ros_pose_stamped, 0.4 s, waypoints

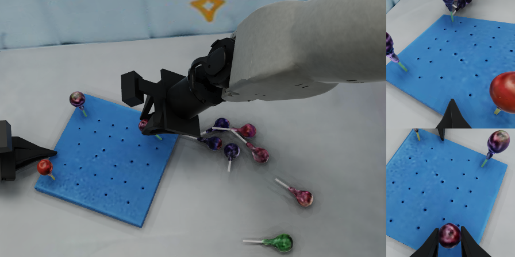R 522 117 79, 3 65 -76, 100 1 4, 23. L 506 293 27, 14 -89 -43, -99 -9 -14, 0. Camera 159 73 770, 45 -4 -89, -9 -100 0
right_pose: {position: {x: 0.5222, y: 0.1172, z: 0.0786}, orientation: {x: -0.655, y: -0.672, z: -0.257, w: 0.229}}
right_gripper: {position: 0.0232}
left_pose: {position: {x: 0.5063, y: 0.2933, z: 0.0274}, orientation: {x: 0.599, y: -0.596, z: 0.433, w: 0.314}}
left_gripper: {position: 0.0000}

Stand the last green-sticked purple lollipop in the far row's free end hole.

right_pose: {position: {x: 0.5227, y: 0.1047, z: 0.0766}, orientation: {x: -0.634, y: -0.643, z: -0.313, w: 0.296}}
right_gripper: {position: 0.0083}
left_pose: {position: {x: 0.5062, y: 0.2953, z: 0.0246}, orientation: {x: 0.605, y: -0.596, z: 0.424, w: 0.315}}
